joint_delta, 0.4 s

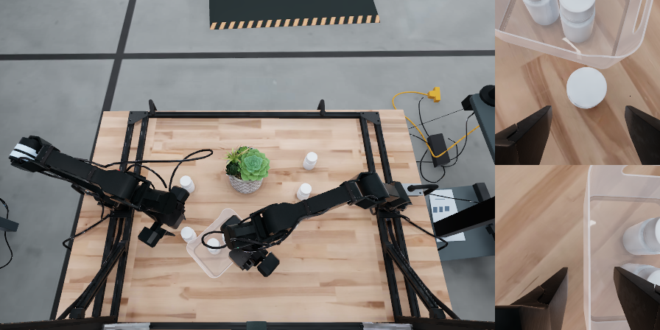R joints 18 132 115 -51 -6 -27, -182 43 109, -21 36 -91, 71 70 11, 32. L joints -17 61 36 -40 8 9, -97 242 107, -23 -39 -89, -87 49 1, 53. Camera -324 28 1060, 41 0 -91, 0 -100 0

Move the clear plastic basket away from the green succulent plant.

R504545507538504508498 L500500500500500500501
